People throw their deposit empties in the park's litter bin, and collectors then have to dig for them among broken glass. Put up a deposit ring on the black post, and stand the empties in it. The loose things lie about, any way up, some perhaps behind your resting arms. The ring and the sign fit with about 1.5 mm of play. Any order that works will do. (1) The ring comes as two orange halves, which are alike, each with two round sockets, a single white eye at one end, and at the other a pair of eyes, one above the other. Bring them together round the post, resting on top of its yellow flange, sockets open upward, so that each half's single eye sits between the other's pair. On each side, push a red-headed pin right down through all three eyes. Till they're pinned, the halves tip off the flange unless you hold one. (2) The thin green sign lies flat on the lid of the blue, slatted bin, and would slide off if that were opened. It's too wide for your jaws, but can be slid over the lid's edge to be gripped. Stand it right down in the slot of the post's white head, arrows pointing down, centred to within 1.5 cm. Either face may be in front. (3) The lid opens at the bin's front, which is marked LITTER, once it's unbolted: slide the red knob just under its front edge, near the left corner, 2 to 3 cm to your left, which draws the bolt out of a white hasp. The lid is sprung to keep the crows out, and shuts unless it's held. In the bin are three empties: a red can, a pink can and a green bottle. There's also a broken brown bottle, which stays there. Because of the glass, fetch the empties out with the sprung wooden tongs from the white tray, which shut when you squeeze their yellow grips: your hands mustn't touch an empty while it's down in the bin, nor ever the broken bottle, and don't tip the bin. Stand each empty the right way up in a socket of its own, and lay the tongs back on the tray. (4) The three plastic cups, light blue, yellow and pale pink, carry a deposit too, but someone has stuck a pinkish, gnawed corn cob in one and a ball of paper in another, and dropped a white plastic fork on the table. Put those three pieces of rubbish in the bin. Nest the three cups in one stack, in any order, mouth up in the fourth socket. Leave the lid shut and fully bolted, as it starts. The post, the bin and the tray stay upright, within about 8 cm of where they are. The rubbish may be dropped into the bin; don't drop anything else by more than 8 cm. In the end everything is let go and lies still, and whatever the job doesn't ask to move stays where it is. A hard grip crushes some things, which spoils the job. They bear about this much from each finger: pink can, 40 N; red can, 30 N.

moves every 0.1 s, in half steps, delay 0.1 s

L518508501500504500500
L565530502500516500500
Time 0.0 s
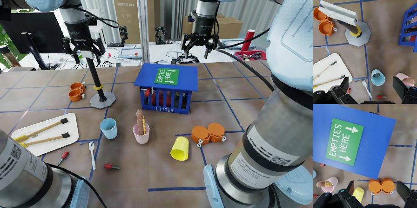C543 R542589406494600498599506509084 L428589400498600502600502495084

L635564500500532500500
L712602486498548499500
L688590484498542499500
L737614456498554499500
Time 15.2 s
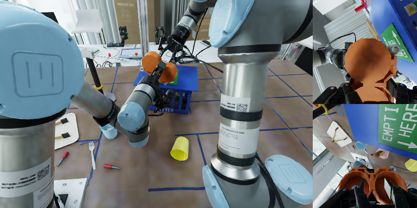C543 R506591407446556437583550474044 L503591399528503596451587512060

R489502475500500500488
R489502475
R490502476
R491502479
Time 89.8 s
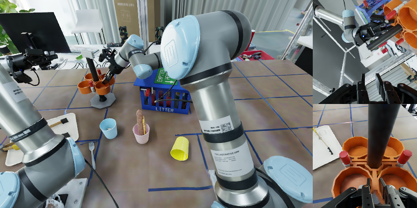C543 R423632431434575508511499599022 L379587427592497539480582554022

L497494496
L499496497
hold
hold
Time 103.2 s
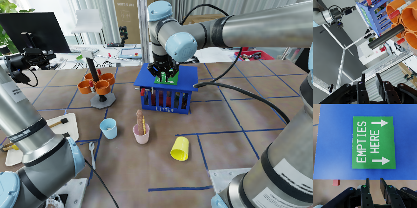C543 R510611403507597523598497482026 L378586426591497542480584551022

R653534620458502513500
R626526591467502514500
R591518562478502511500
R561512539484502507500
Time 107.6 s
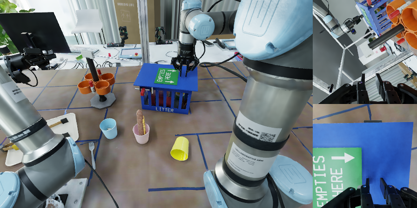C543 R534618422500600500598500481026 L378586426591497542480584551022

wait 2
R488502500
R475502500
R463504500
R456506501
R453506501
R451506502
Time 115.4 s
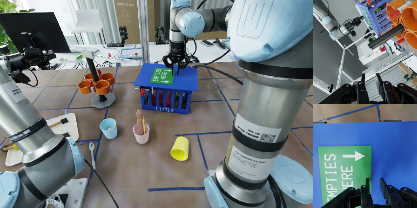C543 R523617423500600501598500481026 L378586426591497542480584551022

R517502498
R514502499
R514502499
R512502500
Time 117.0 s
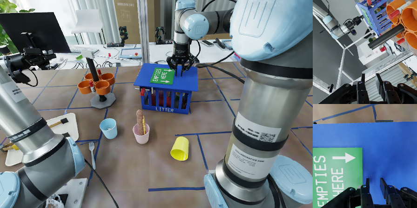C543 R528618423500600501598500481026 L378586426591497542480584551022

R501506498
hold
hold
hold
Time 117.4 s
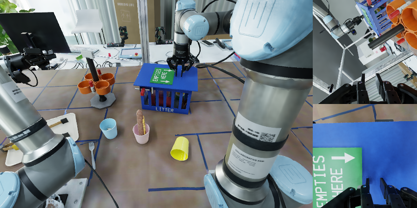C543 R528619423500600501598500481026 L378586426591497542480584551022

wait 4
R495500502
R490500501
R481500501
R474500501
R477500501
R475500500
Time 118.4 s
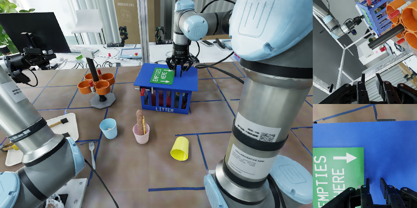C543 R527619423500600501598500480026 L378586426591497542480584551022

R472500501
R469500501
R468500500
R465500501
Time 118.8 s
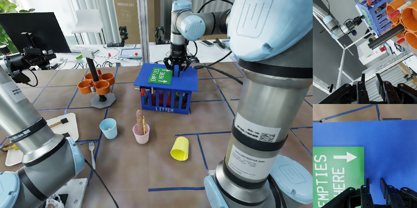C543 R524619423500600501598500480026 L378586426591497542480584551022

R465500501
R463500500
R463500500
R472500501
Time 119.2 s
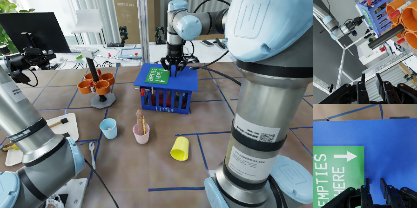C543 R520619423500600501598500480026 L378586426591497542480584551022

R472500501
R472500501
R469500501
R468500500
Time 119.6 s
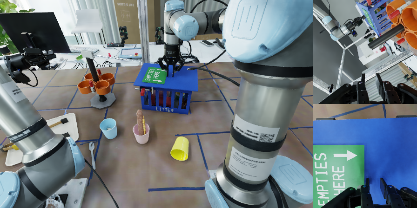C543 R517619423500600501598500480026 L378586426591497542480584551022

R465500501
R463500500
R472500501
R472500501
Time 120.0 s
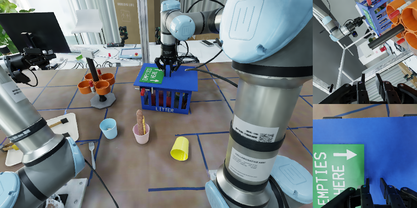C543 R513619424500600501598500480026 L378586426591497542480584551022

R472500501
R468500500
R468500500
R472500501
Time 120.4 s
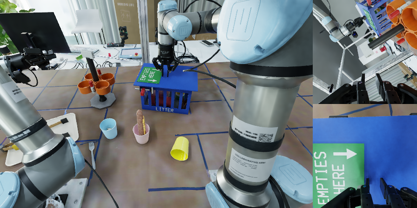C543 R510619424500600501598500480026 L378586426591497542480584551022

R475500500
R475500500
R477500501
R477500501
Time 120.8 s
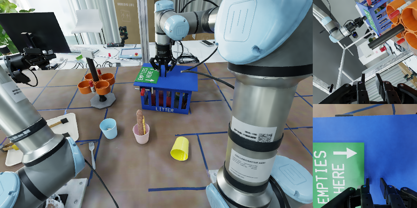C543 R507619424500600501598500480026 L378586426591497542480584551022

R478500499
R479500500
R479500500
R482500499
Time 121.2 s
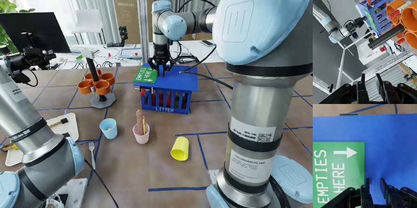C543 R505619424500600501598500480026 L378586426591497542480584551022

R482500499
R484500500
R487500499
R487500499
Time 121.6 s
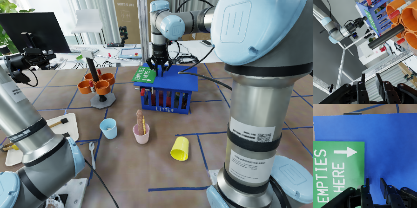C543 R503619424500600501598500480026 L378586426591497542480584551022

R488500500
R489500499
R489500499
R489500499
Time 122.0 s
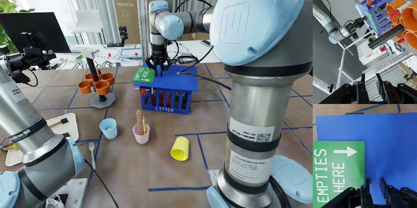C543 R502619424500600501598500480026 L378586426591497542480584551022

R488500500
R488500500
R488500500
R488500500
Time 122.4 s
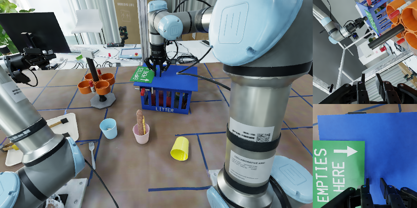C543 R501619424500600501598500480026 L378586426591497542480584551022

R489500499
R489500499
R491500500
R494500499
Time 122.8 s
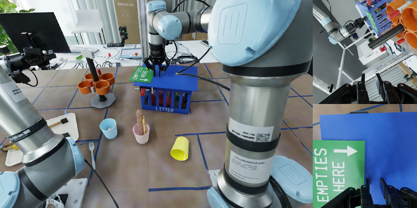C543 R500619424500600501598500480026 L378586426591497542480584551022

R496500500
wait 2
R504482500499500502500
R513462501498500503500
R539440508490494513500
R564422517485490523500
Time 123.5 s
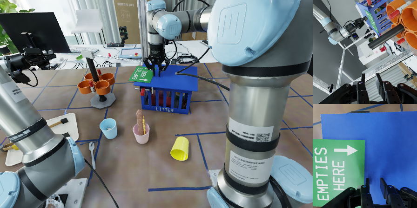C543 R500618424499600500598501481026 L378586426591497542480584551022

R585414525479486534500
R598412530474482543500
R608412533472480546500
R611412535470480550500
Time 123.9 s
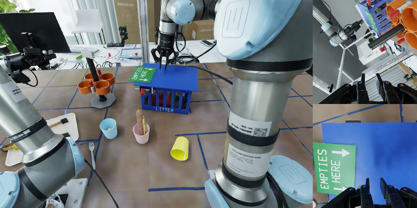C543 R509609426487599491598511485026 L378586426591497542480584551022

R613412536470478550500
R615414537469480551500
R614414538469478551500
R615414539469480551500
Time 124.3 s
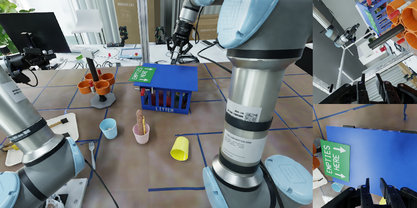C543 R522599431469592476595530491026 L378586426591497542480584551022

R616414538467480550500
R616414538467480550500
R615414537468480549500
R611416535470480550500
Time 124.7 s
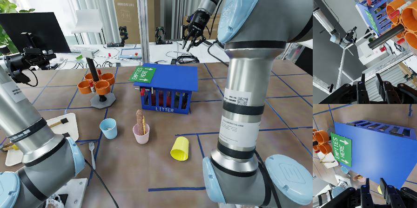C543 R536588435454580461588548494026 L378586426591497542480584551022

R598428530474482543500
R583438524477486537500
R557458516485490526500
R536474509491494516500
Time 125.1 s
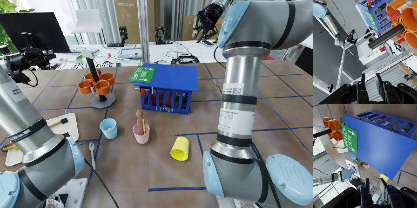C543 R548579439444565448578562494026 L378586426591497542480584551022

R520486505495496509500
R511494501
R506498501
hold
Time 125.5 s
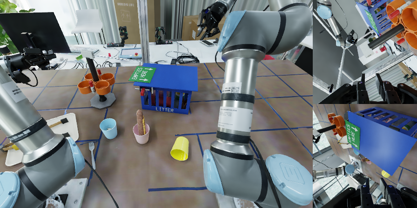C543 R551577440442560445575566494026 L378586426591497542480584551022

hold
R502502501
R503508499499502506500
R507518499499504513500
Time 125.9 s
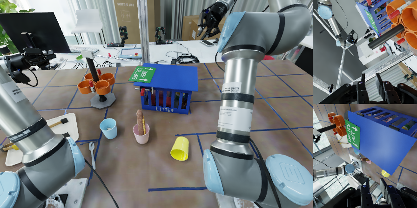C543 R552577440442560445574567494026 L378586426591497542480584551022

R511530497500506521500
R516540495500508530500
R519550490502512538500
R524562486503516543500
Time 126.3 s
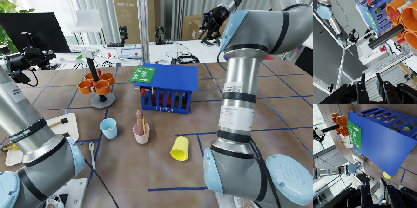C543 R553580440436555446569572492026 L378586426591497542480584551022

R526572478505520549500
R526582469507526552500
R525590459511530554500
R522596448514536556500
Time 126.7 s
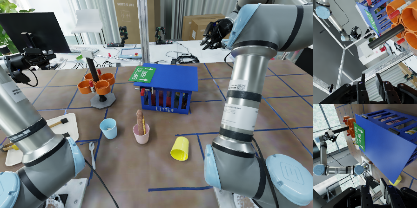C543 R556589438423541452552584488026 L378586426591497542480584551022

R518598439517540555500
R511600431519544552500
R506598423521546548500
R498594417521548544500
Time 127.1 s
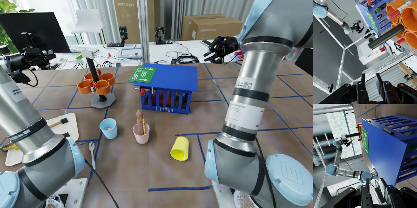C543 R559601432409524467529595488026 L378586426591497542480584551022

R492588415522550538500
R486582414521550532500
R482574417519548527500
R479564422518544521500
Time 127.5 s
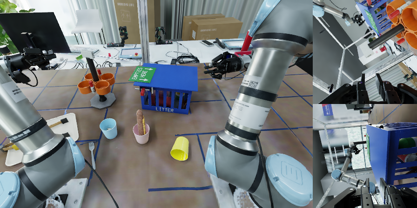C543 R559612422401509488510599492026 L378586426591497542480584551022

R477552430516538516500
R479540443514530512500
R482528458509522508500
R488518473506514506500
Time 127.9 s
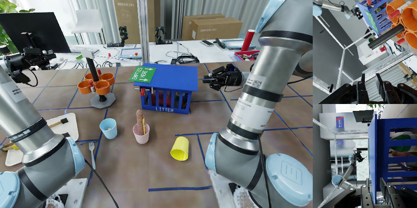C543 R557619414400502505502600498026 L378586426591497542480584551022

R491510483503508502500
R494504490
R496502495
R497500496
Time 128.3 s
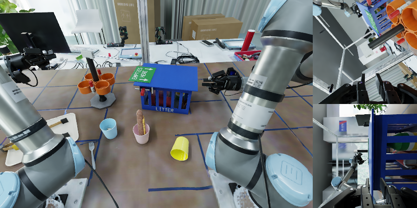C543 R556621411400500509500600500026 L378586426591497542480584551022

hold
hold
hold
hold
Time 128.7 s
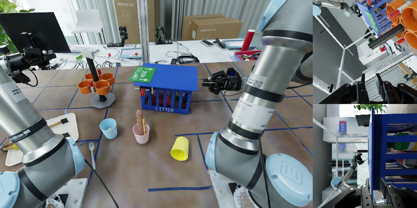C543 R556621411400500510500600500026 L378586426591497542480584551022

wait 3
L514502496
L551504483503500495500
L607510464503498490500
L668516438503498486500
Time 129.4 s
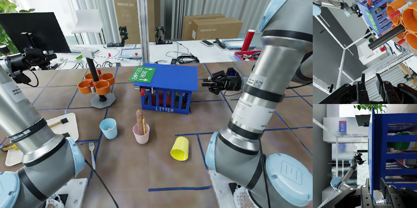C543 R555620411400500510500600500026 L380587425591496542480584551022

L720526410501496482500
L685522420499496486500
L703530398496496486500
L711536380495494488500
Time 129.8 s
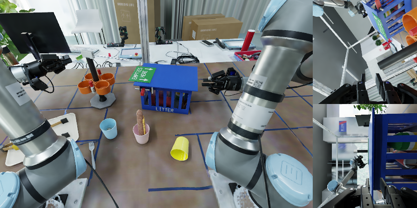C543 R556620411400500510500600500026 L402589417590490543485585551022

L720540364494494490500
L673534388495496493500
L654532393494496494500
L614526415495498497500
